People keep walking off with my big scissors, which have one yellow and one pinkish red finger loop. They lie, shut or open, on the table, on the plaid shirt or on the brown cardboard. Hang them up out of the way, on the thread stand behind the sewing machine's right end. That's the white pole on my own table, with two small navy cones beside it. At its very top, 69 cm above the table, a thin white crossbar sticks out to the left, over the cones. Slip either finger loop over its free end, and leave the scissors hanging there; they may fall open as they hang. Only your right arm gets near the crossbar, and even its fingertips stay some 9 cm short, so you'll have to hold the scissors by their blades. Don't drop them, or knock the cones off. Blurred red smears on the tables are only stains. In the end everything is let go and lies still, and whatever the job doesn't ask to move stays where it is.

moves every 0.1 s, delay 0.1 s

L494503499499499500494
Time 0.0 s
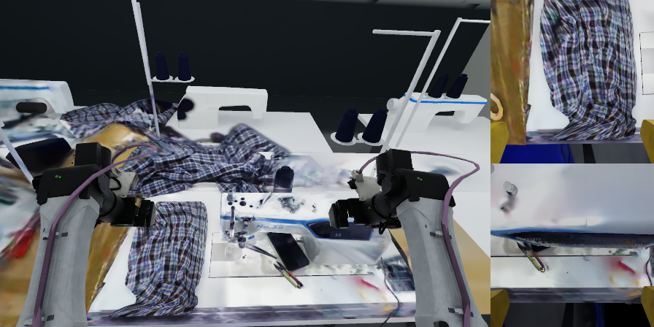C537 R576624355495589546600502506094 L431624352497588548600502503094

L487506499498498500494
L472514497497496499491
L461522496495494499494
L450530496493493498491
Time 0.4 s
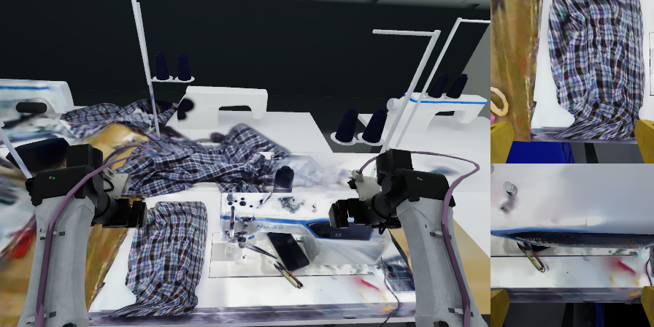C537 R576624355495589546600502506094 L425626351494588546600502508085

L444533497492493498494
L440536497492493497491
L439537497492493497494
L440539496492492496491
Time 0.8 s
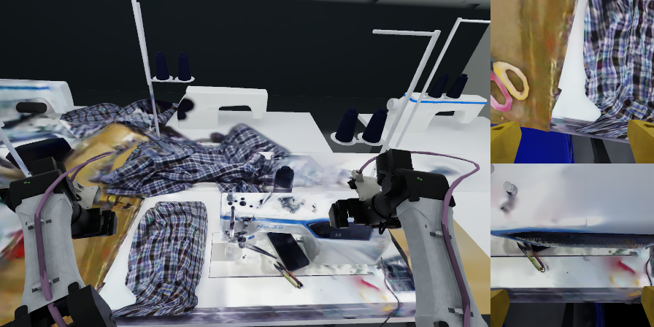C537 R576624355495589546600502506094 L405637349491593536598501522075

L441539497492491496493
L443541496491489496490
L442541497490487496494
L444543497488483496491
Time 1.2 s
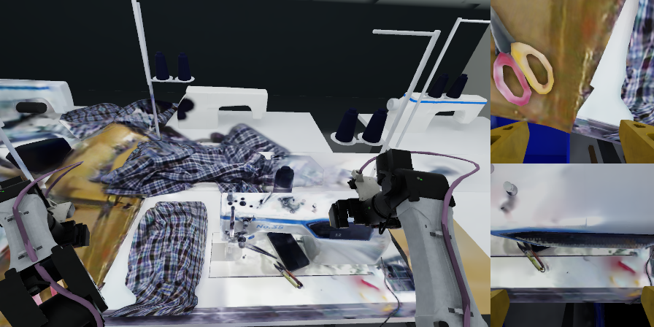C537 R576624355495589546600502506094 L386652347493597524594498535063

L445545496487480495494
L456546494486478493491
L465544493486477493494
L479533493488480494491
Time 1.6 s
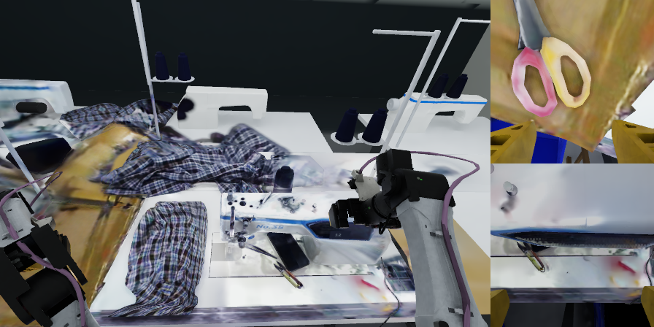C537 R576624355495589546600502506094 L369669347496599510586498551052

L489523493490483495493
L496510493493489496500
L500502493495493497500
L502499493496495497500
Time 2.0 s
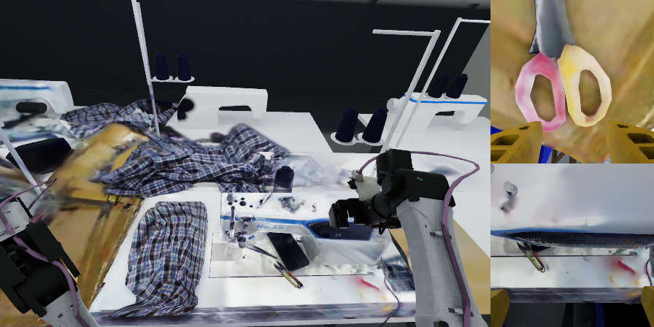C537 R576624355495589546600502506094 L364677347499600503578499562045

L503499492497496497500
L503500493497497497500
L503500493497498497500
L503500494497498498500
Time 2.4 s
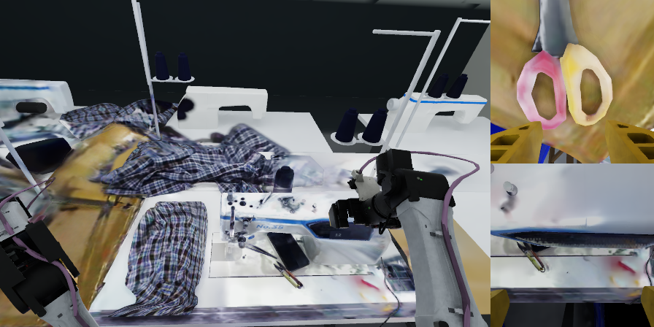C537 R576624355495589546600502506094 L364676347499600502577499564045

L503501496498499498500
L502502497
L501502499
hold
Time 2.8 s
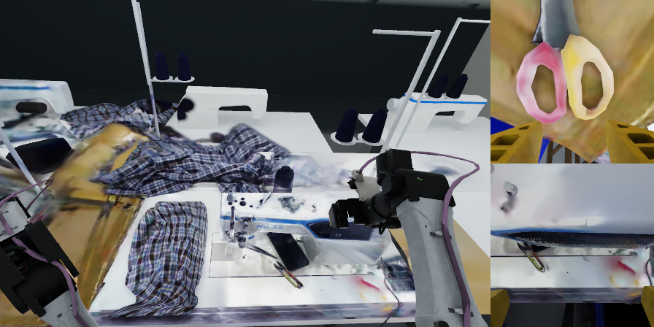C537 R576624355495589546600502506094 L365676345501600500576499565045

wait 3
L500502499
L500505498
L500511495500499500500
L501518492
L501523492
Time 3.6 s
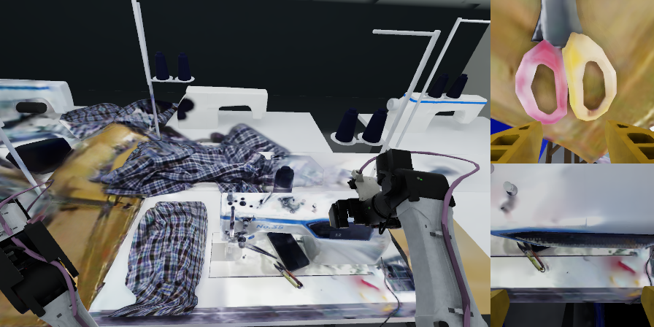C537 R576624355495589546600502506094 L365679344502600499576499565045

L500524493501499502500
L498520498502500503500
L496517500503500504500
L495510503503500504500
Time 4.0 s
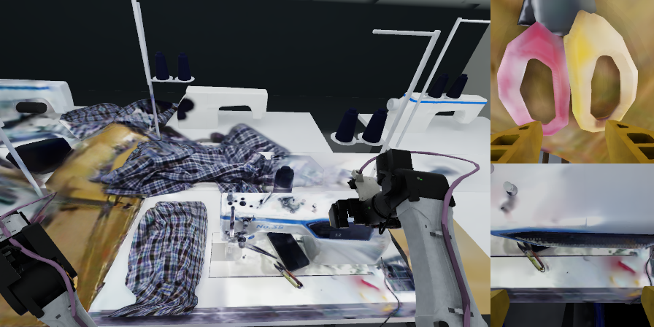C537 R576624355495589546600502506094 L366687341505600497575498567045

L496507503503500504500
L497503502502501503500
L499502501
hold
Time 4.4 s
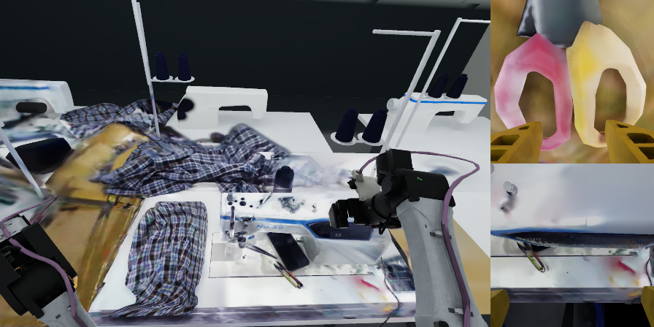C537 R576624355495589546600502506094 L365690342503600499574499567045

hold
hold
hold
L500497500
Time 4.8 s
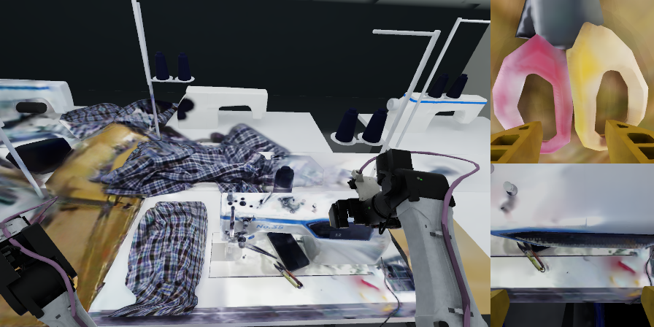C537 R576624355495589546600502506094 L365691342502600499574499567045

L499496501
L499495501
L499495500
L500495500
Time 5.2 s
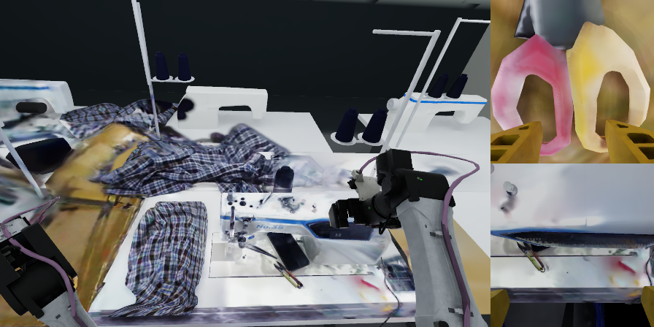C537 R576624355495589546600502506094 L365691342502600499575499567045

L500496500
hold
hold
hold
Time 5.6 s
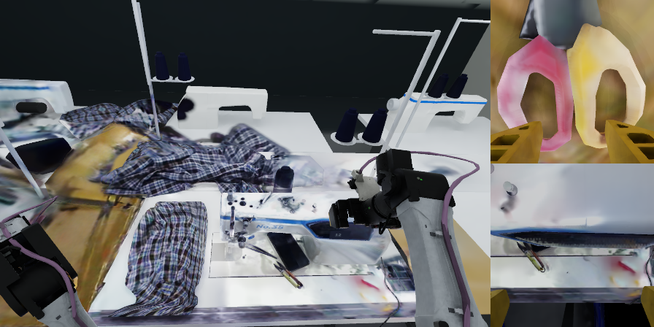C537 R576624355495589546600502506094 L365689342501600500575499566045

hold
L500502500
L500502500
L500504501
L500506501
L500509501
L500512501
L499514501
L499515502
L498516502
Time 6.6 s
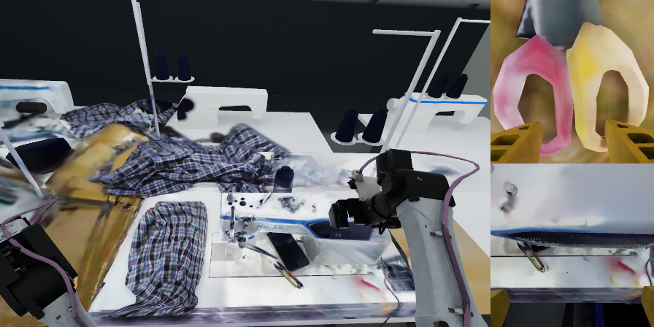C537 R576624355495589546600502506094 L365691342501600500575500566045

L499517501
L500517501
L500516501
L500515501
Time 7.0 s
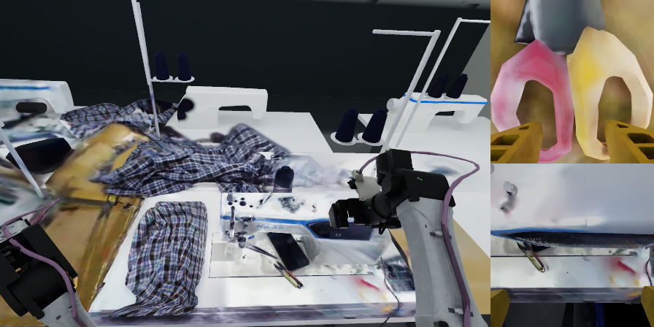C537 R576624355495589546600502506094 L365692342500600501575500566045

L500514500
L501514500
L501514500
L502514500
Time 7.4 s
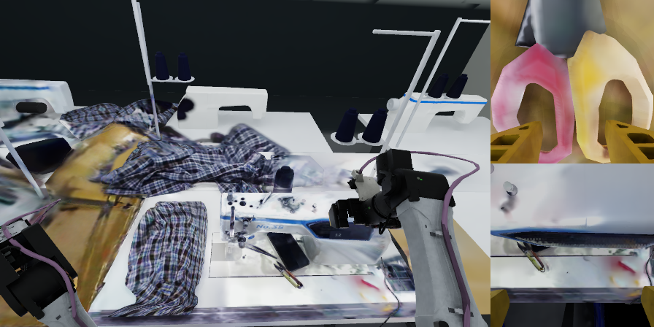C537 R576624355495589546600502506094 L364692342499600501575500566045

L502512499
L501507500
hold
hold
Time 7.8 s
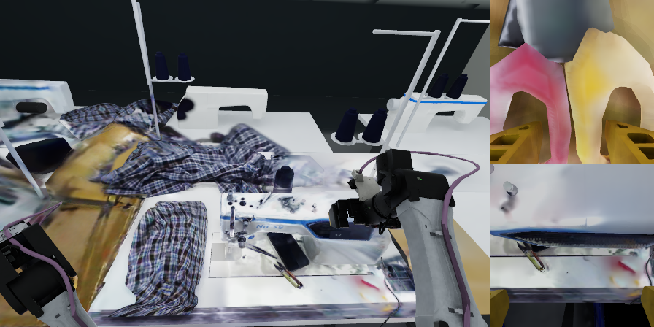C537 R576624355495589546600502506094 L365696342501600499575499566045

hold
hold
L500500500500500500460
L499499500500500500460
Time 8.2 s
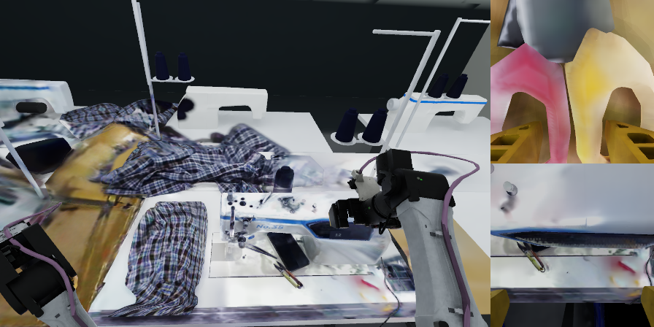C537 R576624355495589546600502506094 L365696342501600499575499566039

L499499500500500500468
L500499500500500500468
L500499501500500500468
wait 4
R497498499501500501500 L500495500
R494496497502499501500 L500489500
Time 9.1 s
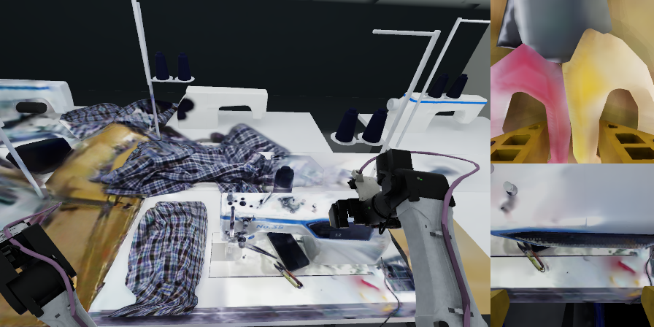C537 R576624355495589546600502506094 L365696342501600499575499566033

R487490494505498503492 L501477500501503501490
R480485491508497505492 L502465501503506502490
R472479487512496508491 L507450502506515504490
R467476485514495510495 L511436504509523507490
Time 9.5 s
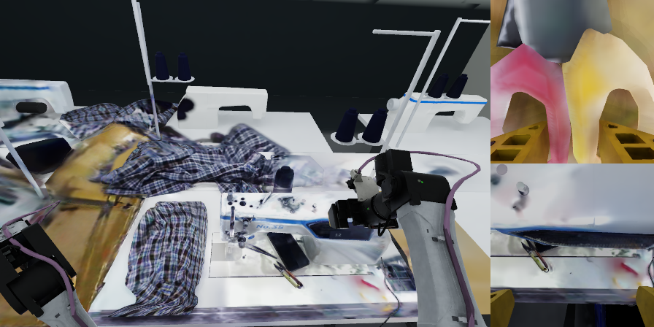C537 R574622354493587549600503508086 L365693342503600499577499564033

R463476486514494512493 L520424507513533510490
R462477488514494513495 L528420511516541512490
R461479490513494514493 L543425515517547512490
R461480491513494514495 L555434515516549511490
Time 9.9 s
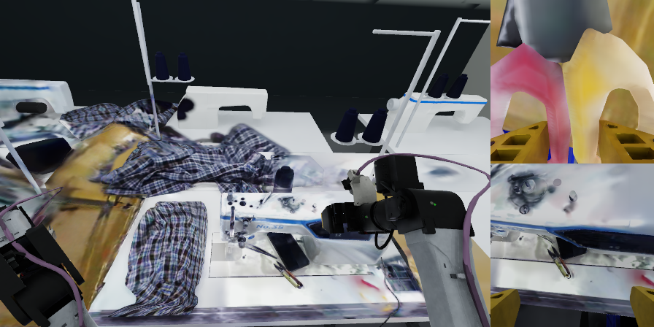C537 R563616348482578560598510516078 L369674343493599509592503540033

R460480492513494515493 L565440517515550510490
R460479493513494516495 L568441519516550511490
R460480494512494516493 L572442520517549511490
R460479495512493517500 L575443519517547512490
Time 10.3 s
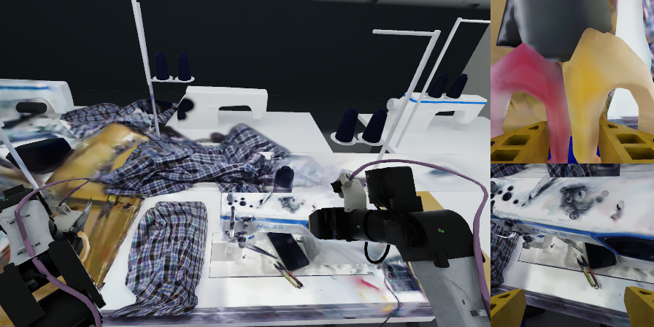C537 R551612344468568565595519526069 L387656348491596525599511493033

R460480496512493517493 L577445519517545512490
R461480498512494518500 L579448518518544512490
R460479499512493519493 L579450518518544512490
R461477501512493519500 L578450517519543513490
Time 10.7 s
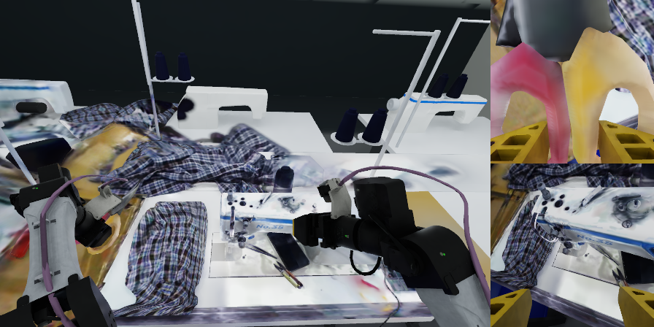C537 R537609339450557565586530540061 L410640354495591542584527452033

R461477503512492520494 L577449517521543513490
R461478504511492521500 L575446518523542514490
R461478504511490522493 L571444518526542515490
R461475503511488523495 L568444518528542515490
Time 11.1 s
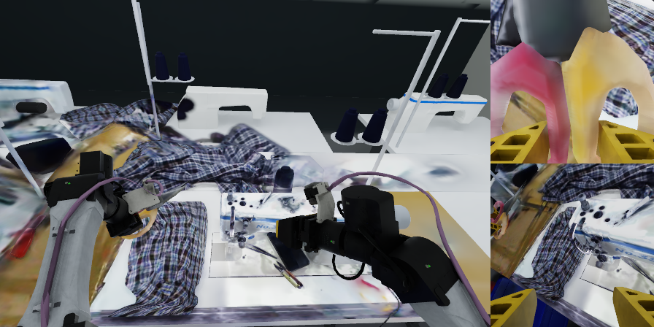C537 R526608339436544563577540551053 L435630359506585553551543425033

R462474504511486523493 L559447517531542516490
R462474503510484523495 L554448516533542515490
R466475502510484522493 L545451513532539514490
R469477502509484521495 L540453511532536512490
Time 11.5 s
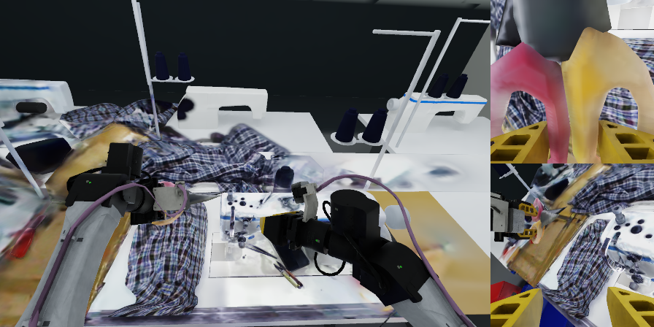C537 R515607341423528557563549561044 L453621363519575563510562422033

R477478500508487517493 L530459508528529509490
R483478499507489514495 L524462505524523506490
R491479499506493510500 L517468502519516502490
R496482498506495508500 L513473500515511500490
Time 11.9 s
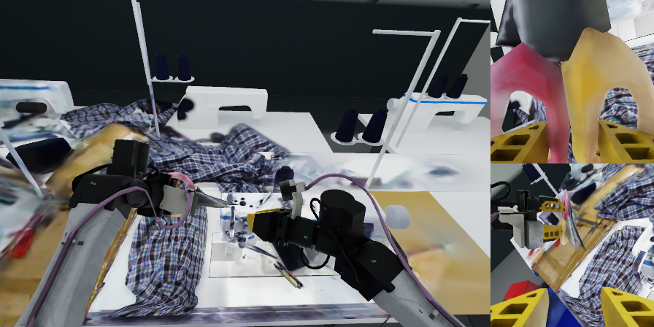C537 R508606342414517548549554569037 L460616366529568568484573434033

R498486498505497506500 L511475500513508498490
R499490498503498504500 L509476499512506498490
R500491499502499503500 L509477499512505497490
R500492499502499503500 L508477499511504497490
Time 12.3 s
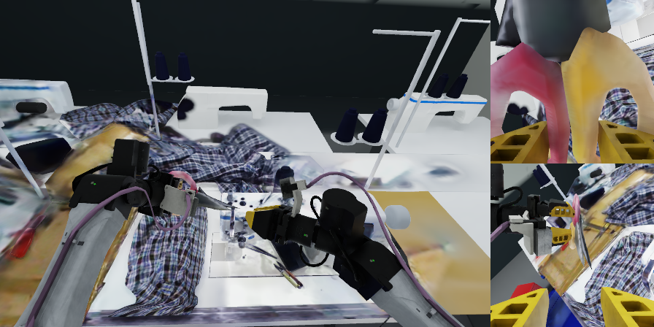C537 R507604342412513546545554571037 L461615366531566568480575437033

R500492499502499502500 L507480499510504497490
R500494499 L505487500506503498490
R500496499 L503495502503502499490
R501497500 L501501502
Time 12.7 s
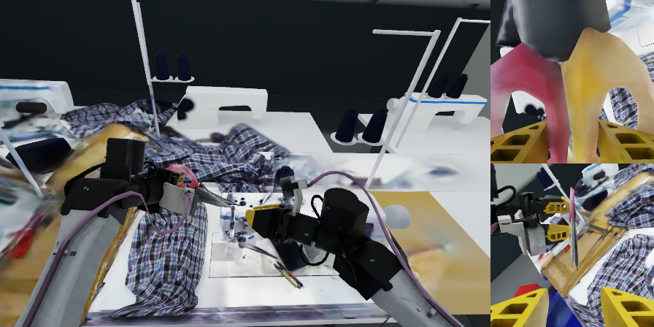C537 R507603341411511545543554572037 L463609365536559573480581445033

R501498500 L500503502
R501498500 L499503501
R500498499 L499503500
R500498499 L499503500
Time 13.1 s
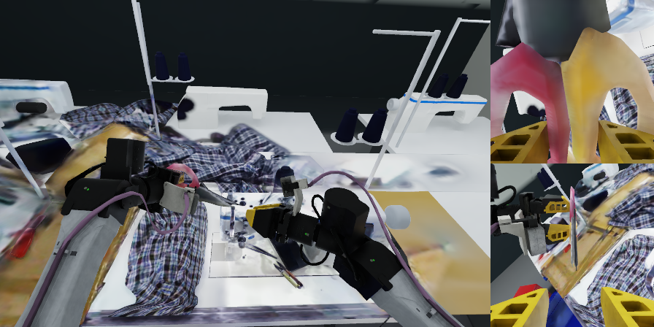C537 R507602342411511545543554572037 L463609366536558573480581446033

R500498499 L499503500
R500498499 L499502500
R500498499 L499502500
hold
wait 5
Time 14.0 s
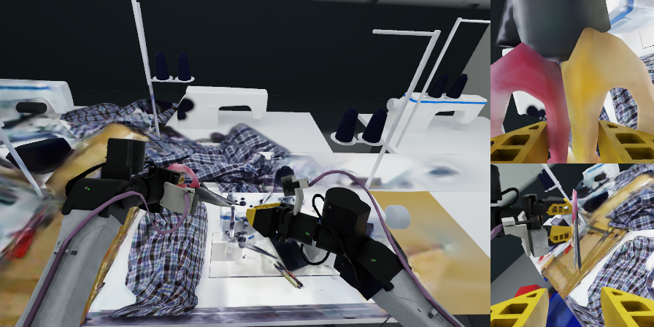C537 R507602341411510545543554573037 L463609366536558573480581445033

hold
R496502503499501501500
R492503505
R483504509498501503500
R475505514497501504500
R469506519497501505500
R467505522498502505500
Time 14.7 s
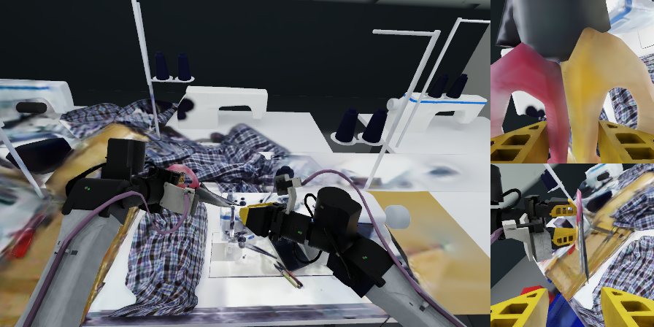C537 R502602343410509544541556572037 L463610366536559573480581445033

R470503521499503504500
R474496517501503504500
R482490513503503504500
R487489511504502504500
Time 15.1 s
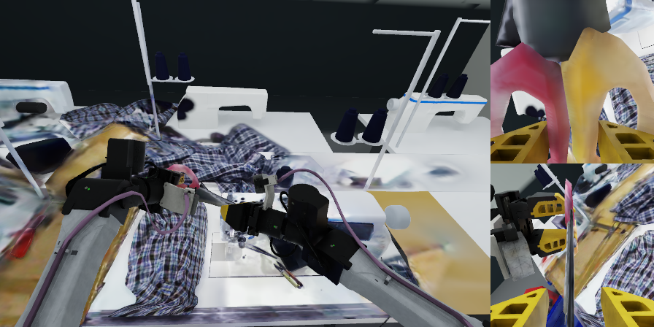C537 R492607348411511543541560569037 L463610366536559573480581445033

R493492507503502503500
R495496505502502502500
R496497503
R497498503
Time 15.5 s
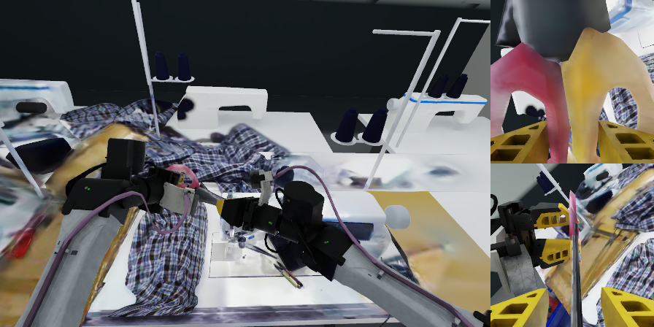C537 R490605350411508545541559569037 L463610366536559573480581445033

R497498503
R497499503
R497499502
R498499501
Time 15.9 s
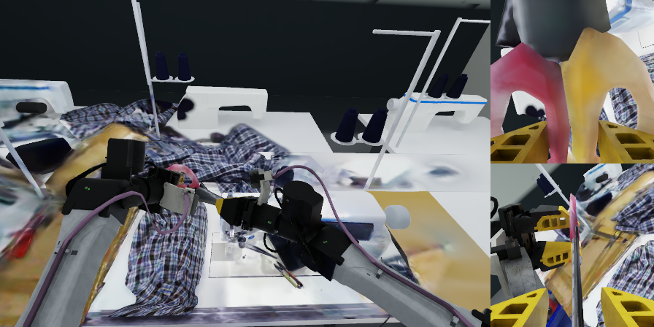C537 R490605350411508546541559570037 L463610366536559573480581445033

hold
hold
hold
R500501500500499500464
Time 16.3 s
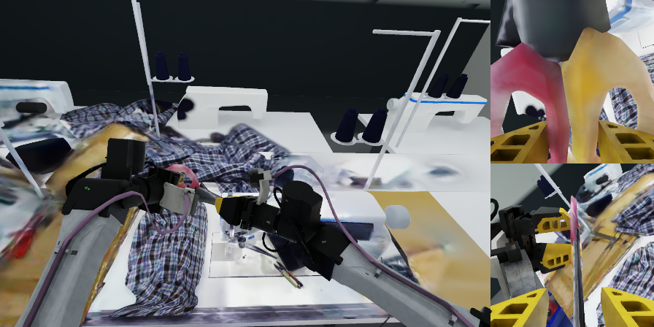C537 R490604351411507546541559570037 L463610366536559573480581445033

R500501500500499500464
R500501500500499499485
R500501499500499500494
R500501499500499500494
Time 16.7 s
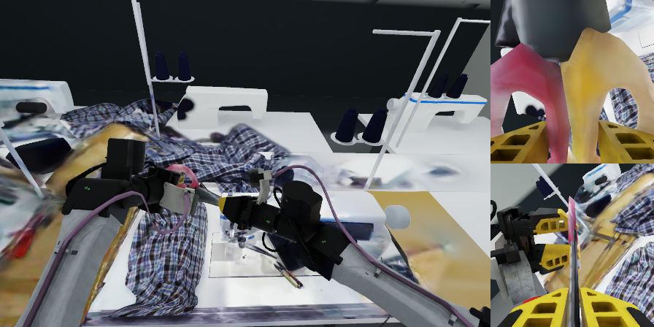C537 R490604351412507547541559569007 L463610366536559573480581445033

R500500499500499500494
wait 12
L500500500500500500514
L500500500500500500509
L501500500500500500508
hold
hold
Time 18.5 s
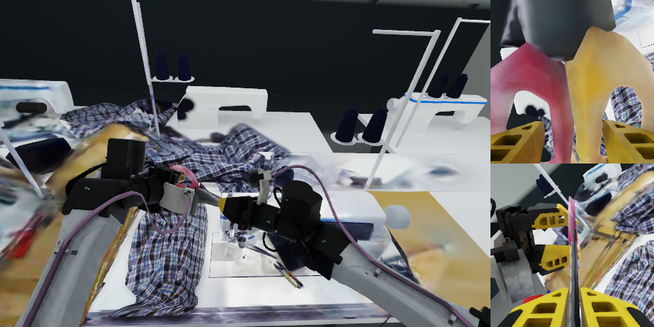C537 R490605351411508546541560569007 L463610366536559573480581445042

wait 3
L499497498
L498496495
L495490489
L492486482
R505496505504504500494 L490482476
R510494511506507500494 L489481473
R523486524513515500494 L492483475
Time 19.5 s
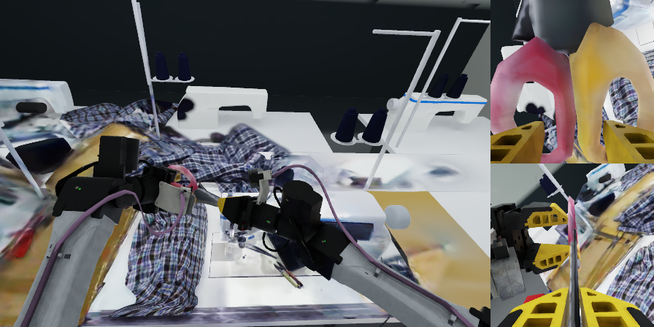C537 R489604350411506544539559571007 L461606363535558573480581445042

R535478535519522501494 L495490479
R551467550527530502494 L499499485497502499500
R563459558532536502494 L499504490496501499500
R570455560535538501494 L500504492496501499500
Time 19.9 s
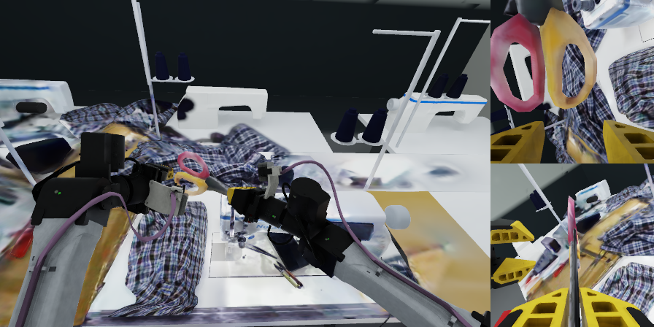C537 R497600359418500557551547572007 L459601359535557575480582447042

R572454559535539500494 L500503493
R573456558533539499494 L500502494
R573461559531539498494 L499503495
R574462557528539497494 L499502496
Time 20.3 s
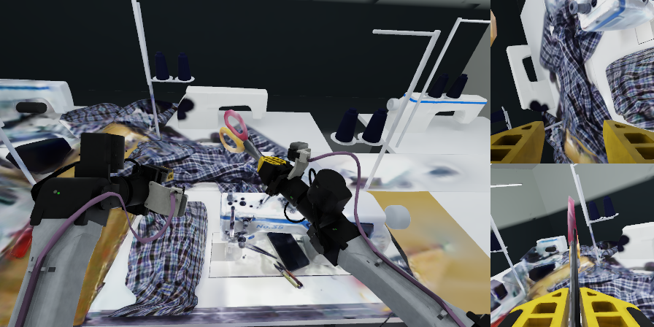C537 R517589377441479578574524562007 L459602358536558574480582446042

R577457554528540497494 L500502497
R579449549529541498494
R581444544531542498494
R581446541530544498494
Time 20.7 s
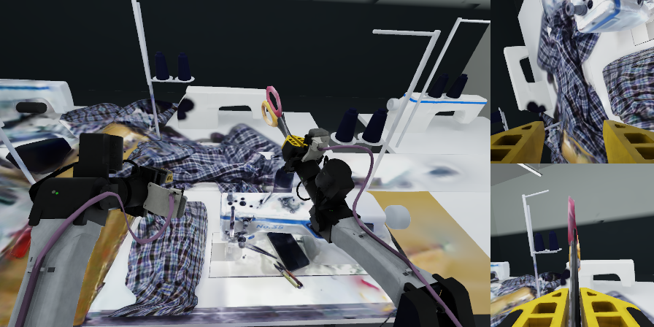C537 R537583397469463588593506536007 L459602357536559573480581445042

R581449539528546498494
R575456532525545499494
R570461526521543500494
R557471514516535501494
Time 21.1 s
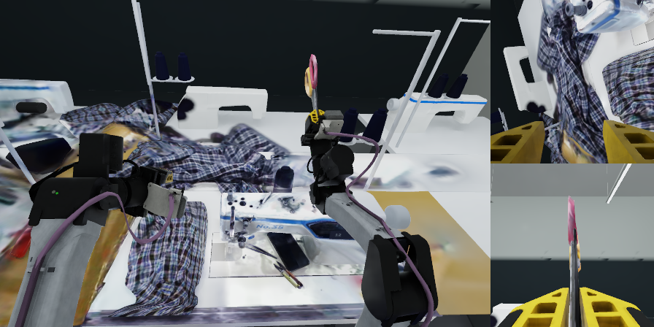C537 R557571413499442581600496498007 L459602357536559572480581444042

R545478507512528502494
R532487500507519502494
R522493499504512503494
R517499500501508503494
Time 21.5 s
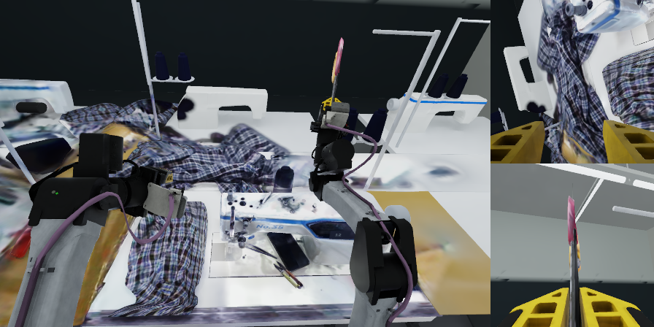C537 R566565417516432571597497475007 L459602357536559573480581445042

R515502502499506503494
R514503504498505503494
R513504505498505503494
R511504505498504503494
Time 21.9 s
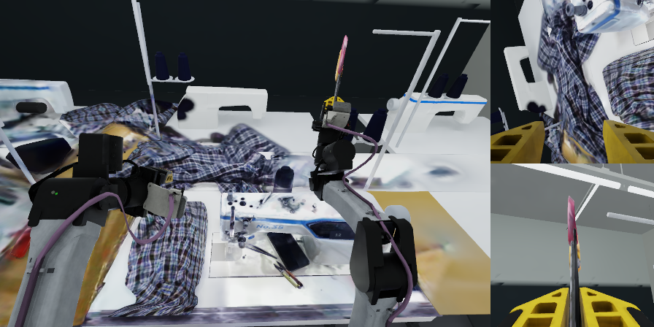C537 R568563416518430569596497472007 L459602357536559573480581445042

R507505505498503502494
R503505504
R500503503
R499501502
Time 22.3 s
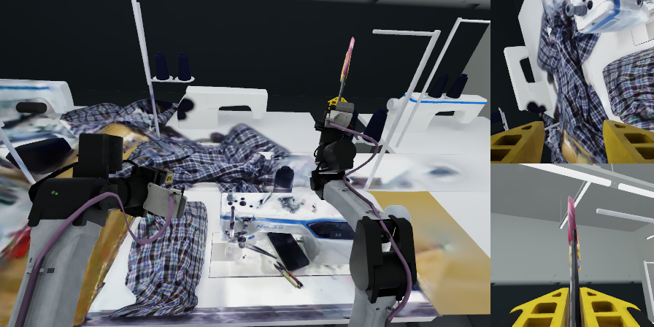C537 R571564416523431569595500469007 L459602357536559573480581445042

hold
hold
hold
hold
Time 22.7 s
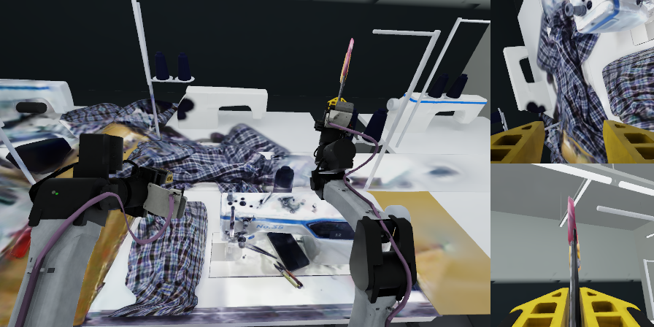C537 R571565417523432570595500469007 L459602357536559572480581444042

R501497501500498500494
R504495503501497499494
R509489508501494499494
R513485512502491499494
R516481518501487500494
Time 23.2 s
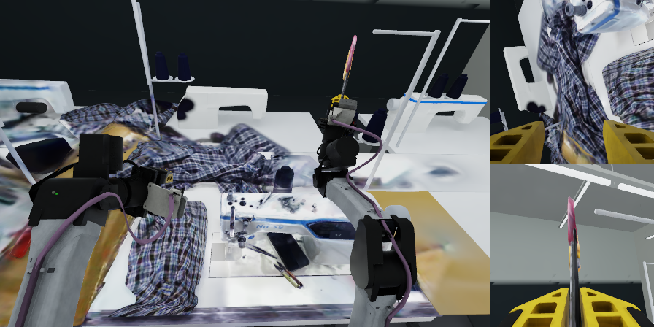C537 R573562418522431569595499469007 L459602357536559573480581445042

R516479521501483500494
R514482522500482500494
R511486522498482499494
R505494520497485499494
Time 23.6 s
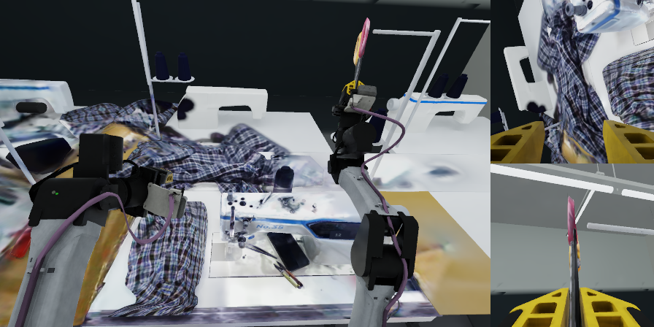C537 R582553422515428567598500478007 L459602357536559573480581445042

R500499517496487500494
R496504513496490500494
R495506509497493501494
R496505506498495501494
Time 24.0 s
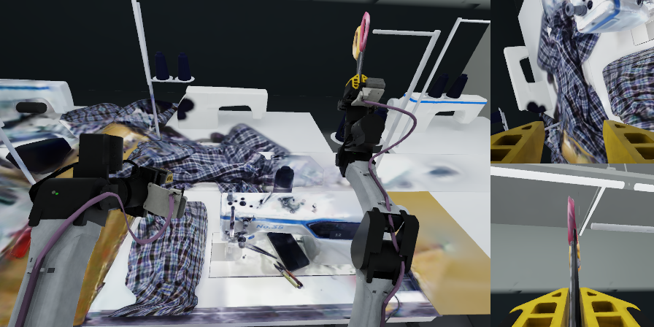C537 R583550426508428569599499487007 L459602357536559573480581445042

R498504503499496501494
R499503502499497501494
R499502502
R500502502
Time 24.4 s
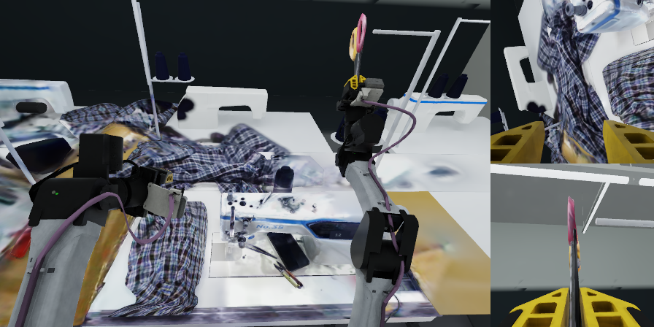C537 R583551427507429570599499490007 L459602357536559573480581445042

hold
hold
hold
hold
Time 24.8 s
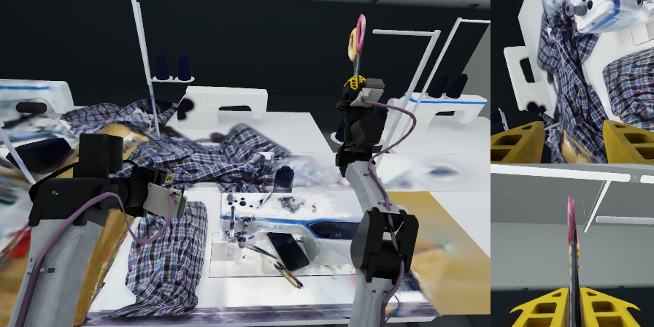C537 R583552427506430571600500491007 L459602357536559573480581445042

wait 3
R501499499
R502499499
R507499499
R511499499
R516499500
R519499500
